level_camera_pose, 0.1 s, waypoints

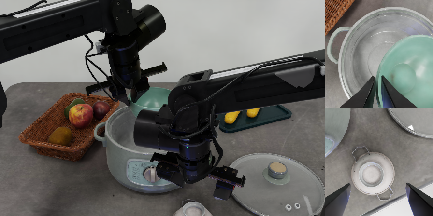R 72 466 480, 15 94 32, 90 1 -44, 67. L -72 360 647, 1 91 42, 93 -15 32, 6. Camera 581, 0 50 86, 100 0 0
R518616370515594532590501456067 L482590412501591542593485532006

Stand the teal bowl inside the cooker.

R517617369515593532589501455068 L482590412502591542594484531000
